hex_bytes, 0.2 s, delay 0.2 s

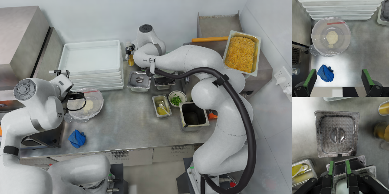R -32 843 766, -6 99 14, 7 -14 99, 26. L -389 704 439, -4 89 46, 100 1 8, 91. Camera 1099, -2 85 53, 100 2 0

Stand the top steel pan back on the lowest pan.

5FE7F073772D7A578FB87800800800800800800000
